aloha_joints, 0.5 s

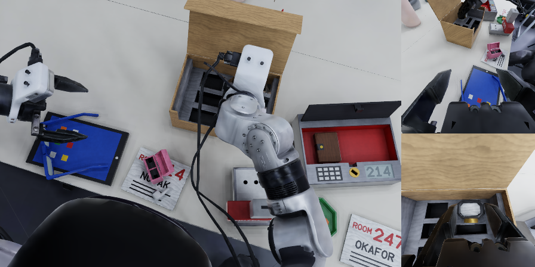R joints -62 -14 29 16 78 47 -61, 400 -20 64, 72 4 -70, 5 -100 -1, 44. L joints -6 62 20 3 -27 19 -83, 240 226 101, 32 -76 -56, -90 -43 8, 82. Camera 96 -36 669, 29 10 -95, 33 -94 0
[-0.098, 1.089, 0.344, 0.051, -0.464, 0.334, -1.454, 1.00, -1.090, -0.239, 0.504, 0.286, 1.353, 0.819, -1.070, 0.54]

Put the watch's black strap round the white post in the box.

[-0.098, 1.089, 0.344, 0.051, -0.464, 0.334, -1.454, 1.00, -1.073, -0.237, 0.512, 0.291, 1.347, 0.815, -1.062, 0.00]
